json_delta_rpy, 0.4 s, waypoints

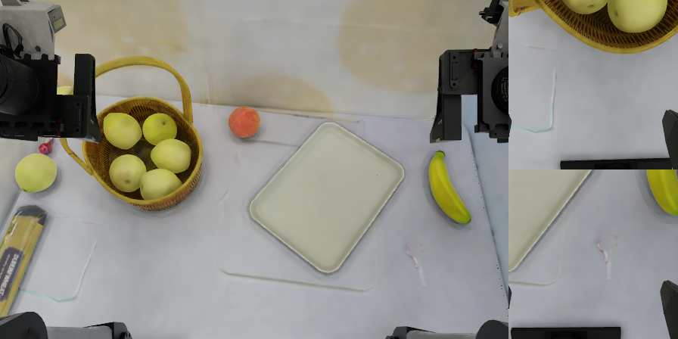R 277 -275 306, 48 -1 -88, 1 -100 1, 87. L 280 271 296, 47 -2 -88, -3 -100 1, 87. Camera 5 1 700, 48 2 -88, 2 -100 -1

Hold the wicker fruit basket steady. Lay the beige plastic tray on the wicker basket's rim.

{"right": {"position": {"x": -13.1, "y": 44.0, "z": -37.6}, "rotation": {"roll": -6.5, "pitch": 2.5, "yaw": 5.9}, "grip": 0.90}, "left": {"position": {"x": 21.6, "y": 9.9, "z": 21.3}, "rotation": {"roll": -4.9, "pitch": -6.9, "yaw": -7.7}, "grip": 0.94}}
